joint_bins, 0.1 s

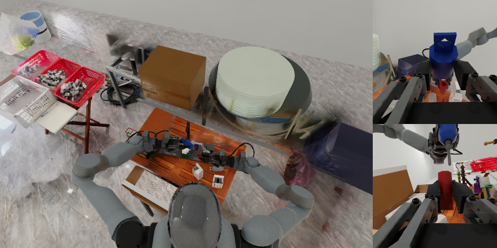R joints -16 43 -49 71 81 27 -66, 466 -37 183, 8 99 15, 98 -6 -17, 21. L joints 153 45 -85 -77 -108 -29 67, 496 34 277, -3 -100 6, -98 4 19, 34. Camera -110 4 1338, 57 3 -82, 3 -100 -2

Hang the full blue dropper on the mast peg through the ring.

128 128 128 128 128 128 128 0 123 120 133 113 135 123 106 0
